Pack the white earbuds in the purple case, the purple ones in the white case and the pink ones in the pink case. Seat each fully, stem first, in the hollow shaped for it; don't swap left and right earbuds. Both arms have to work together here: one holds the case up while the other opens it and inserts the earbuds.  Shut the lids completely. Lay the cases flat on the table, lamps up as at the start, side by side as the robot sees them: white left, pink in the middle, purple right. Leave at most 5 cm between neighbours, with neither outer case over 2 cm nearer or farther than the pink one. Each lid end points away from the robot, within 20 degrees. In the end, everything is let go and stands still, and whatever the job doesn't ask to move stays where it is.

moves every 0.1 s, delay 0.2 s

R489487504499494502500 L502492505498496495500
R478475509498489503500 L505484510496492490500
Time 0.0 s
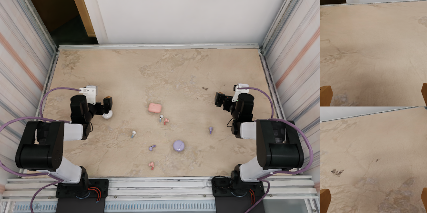C561 R579721392502544590599509493093 L429723389508546589600499492093

R457467502491479507500 L509485506487482483500
R439460494485471510500 L512484501480474478500
R423466477476464514500 L511496487472464477500
R416478461468460515500 L507513473464456479500
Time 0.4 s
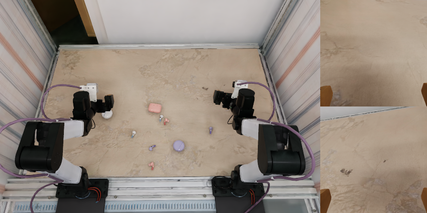C561 R574716394493548587599513501093 L432722390506553585599489500093

R414491451461460517500 L504521462464449485500
R413496446457460518500 L501522456466444492500
R415494445456463519490 L497522453474442502489
R418491444455465520490 L493517451482441511489
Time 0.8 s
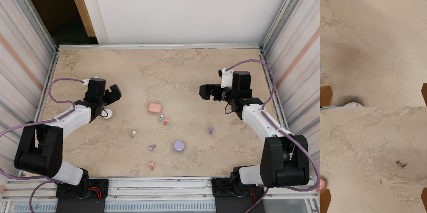C561 R550704389457563565590531531093 L440720388493574567588474539093

R429486446459471519486 L489510455492448518482
R438481450463475518491 L487502461500455521488
R455482458470482514492 L483494471505466521489
R466483465475487511500 L483489478506474519494
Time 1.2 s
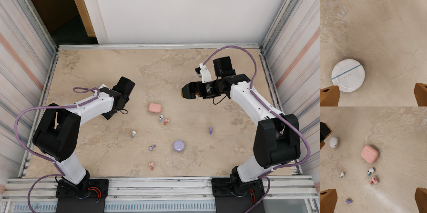C561 R526701378431570521571558541077 L446727379463583542560487579074

R481492471481492507500 L480490481503483516500
R490499475485495505500 L480493482500490514500
R495501481488497504500 L481495485498495512500
R495500485490497503500 L485496487497497511500
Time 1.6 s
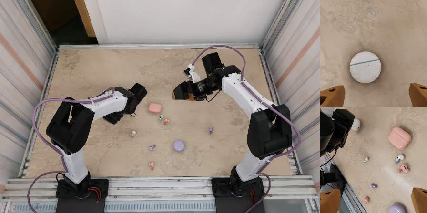C561 R517699371425566500561570536072 L445727374446576535541488590065

R495501487491498503500 L487497488496499510500
R496501488492498502500 L487497487495499510500
R496500489493498503500 L487498488494500510500
R496500489493498503500 L488498488494500510500
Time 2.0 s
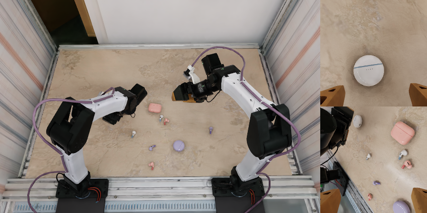C561 R517699370424565497561572534072 L444727374443575535538486591065

R496500490494498502500 L489498489495500508500
R497500493496498501500 L492498491496500506500
R498500495 L494498493497500504500
R499499498 L496499495497500503500
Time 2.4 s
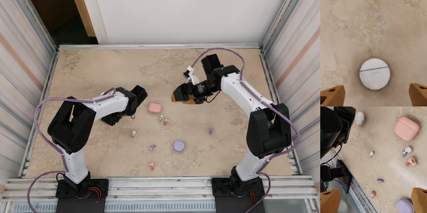C561 R517699368423564493559574532072 L442726372439572533539491592065

L498500497
R500498501
R500499502
R500499502
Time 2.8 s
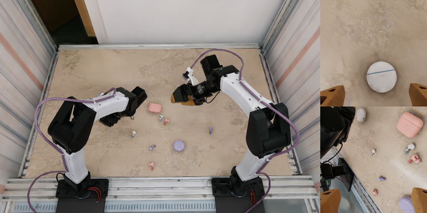C561 R516699367423563491558575531072 L441726370437571531539495592065

R499499502 L501500501
R500499502 L501500502
R500499502 L501500502
R500499502 L502500501
R500499502 L501500501
R500499502 L501499502
R500499502 L501500502
L502499502
L502499501
L502499501
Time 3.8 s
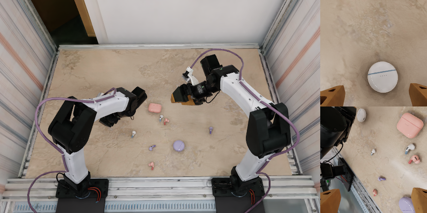C561 R516699367423563492558575532072 L440726370436571531539495592065

L501499501
L497507508499496496500
L492515515497492492500
L492524516496491492500
L492528514495491492500
L499527508496495494500
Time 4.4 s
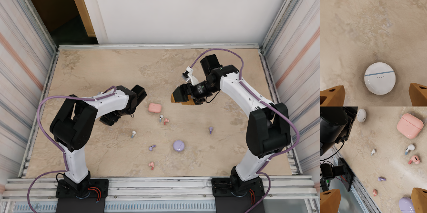C561 R516699367423563492558575532072 L439728372437573527535496594065

L503524506498497495500
L503519505500498496500
L502515505501498497500
L502510505501498497500
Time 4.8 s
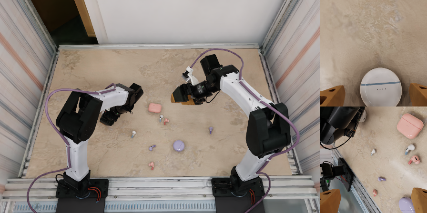C561 R516699367423563492558575532072 L438736374437575519529501596065

L501506504502498497500
L501504504502498496500
L501503504502498496500
L501503504502498497500
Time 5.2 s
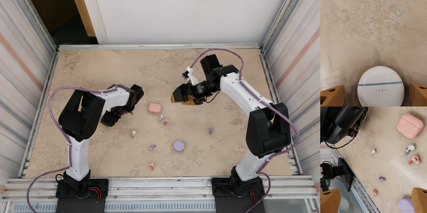C561 R516699367423563492558575532072 L438738374437575518529501596065

L501503504502498497500
L500502503502498497500
L500502502
hold
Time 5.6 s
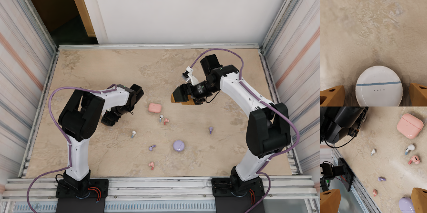C561 R516699367423563492558575532072 L438738375438576518529500596065

hold
hold
L500500499500500501460
L499500499499500501460
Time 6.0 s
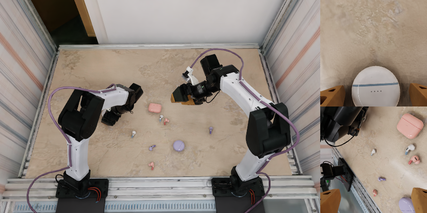C561 R516699367423563492558575532072 L438739375439577519528498596065

L499500499499500501460
L500500499499500501460
L500500499499500501460
hold
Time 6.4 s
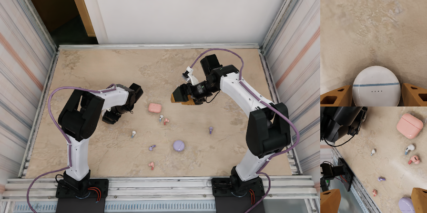C561 R516699367423563492558575532072 L438739375439577519527498596049

hold
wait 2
L499499498
L499499498
L499499498
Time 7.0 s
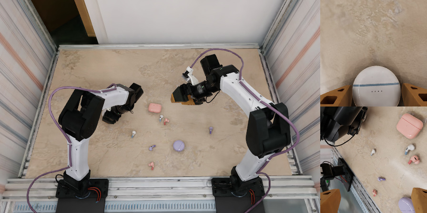C561 R516699367423563492558575532072 L438739375439577518527498596049

L499499499
L499500499
hold
hold
L500484501503501499490
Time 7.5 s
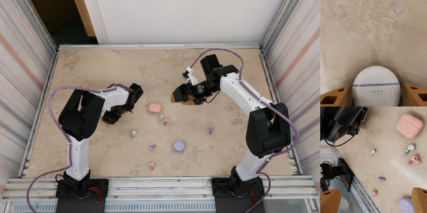C561 R516699367423563492558575532072 L438739375439577518527499596049

L501469503506502497490
L509460502507511493490
L519452502507519489490
L536467498504533485490
L554490497501544482490
L565504496501553482490
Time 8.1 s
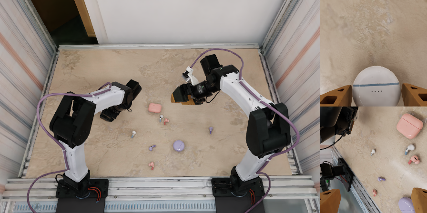C561 R516699367423563492558575532072 L440729375444579526534493594049

L572504499504557482490
L575492502510560482490
L578482503515561481490
L578473500520562482490
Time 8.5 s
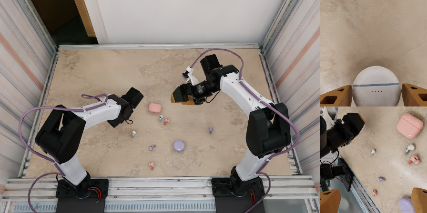C561 R516699367423563492558575532072 L453732368471587540572493569049

L577468497524562483490
L575461491529561485490
L573455488533561485490
L570447482537560485490
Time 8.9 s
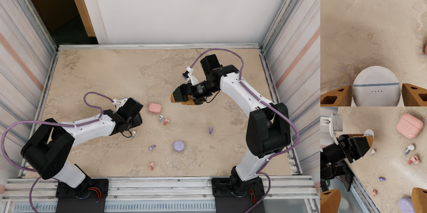C561 R516699367423563492558575532072 L470731363507585552596480520049

L566442478541559484490
R495499493498496502500 L561437473544556484490
R490498486495491504500 L555435469546553483490
R484501467488483509500 L547435471544545483490
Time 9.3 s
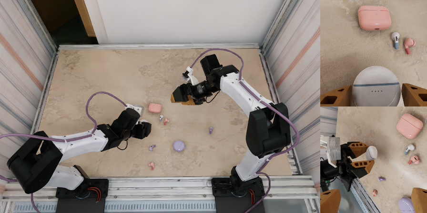C561 R516699367423563492558575532072 L483727354542573555590476464049

R478503448480476514500 L539436474541539482490
R472511435475477516500 L532439478536531483490
R468514432474481516500 L527443480533526483490
R468510444482488514500 L522453485525520485490
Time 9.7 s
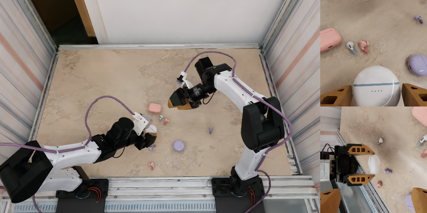C561 R512701360423558473549581532072 L492720345566556550567487427049

R471507458489494511500 L518463491519514487490
R476505477495499509500 L515466494515510488490
R480502488498501507500 L513468495513508488490
R487501495498502506500 L512470495512508488490
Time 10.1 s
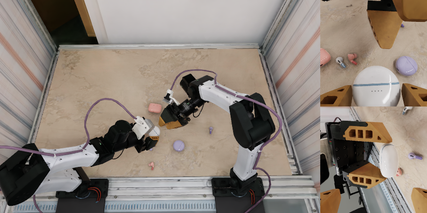C561 R502707343424545453538589524072 L495716342574548547556495417049

R492501497497502504500 L512470496511507488490
R497500496496502503500 L511470495511507488490
R499499494496501503500 L511471496511507488490
R499499493496500503500 L511471497510506489490
